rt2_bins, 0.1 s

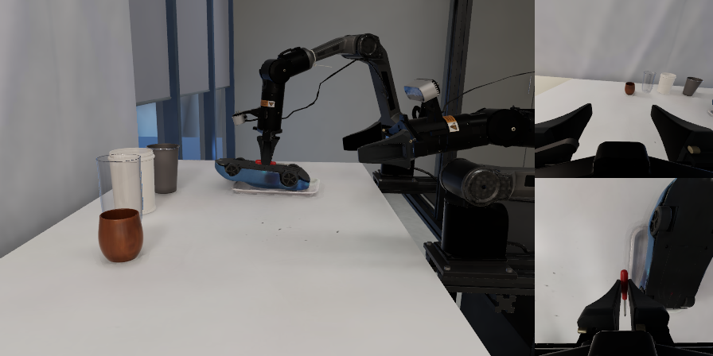R 365 -97 102, 9 1 -100, -1 -100 -1, 10. L 184 316 204, 98 12 -15, 12 -99 -1, 100. Camera 273 1023 321, 8 -97 -23, -100 -8 0

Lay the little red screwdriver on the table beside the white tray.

0 129 138 122 129 128 125 255 128 128 128 128 128 128 0
